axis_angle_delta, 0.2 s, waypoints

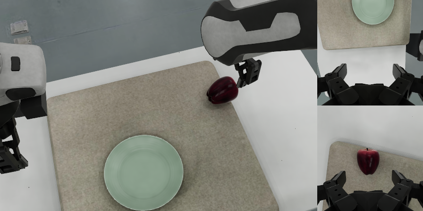R 484 -191 178, 0 0 -100, -95 -30 0, 85. L 334 242 324, 2 -1 -100, -100 2 -2, 85. Camera 47 78 839, 50 -11 -86, -22 -97 0

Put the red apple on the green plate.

right position: 0.2 -0.4 -1.2; rotation: -0.70 -0.15 0.70 0.4
